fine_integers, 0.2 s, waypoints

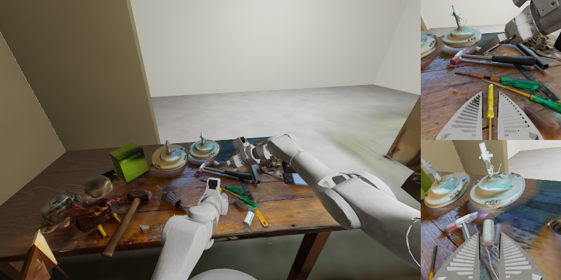R 607 -34 25, 51 59 -63, 63 -75 -20, 41. L 408 -5 17, 80 -18 -57, -22 -98 0, 32. Base. Camera -119 24 595, 87 0 -49, -3 -100 -4
60697,-3415,2510,-23719,-7347,-10034,4068,40750,-489,1727,26830,-3015,13944,3154,0,0,0

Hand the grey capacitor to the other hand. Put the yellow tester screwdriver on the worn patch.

60889,-3305,2438,-23743,-7334,-9982,0,40983,-625,1708,26830,-3015,13944,0,-14,-27,4
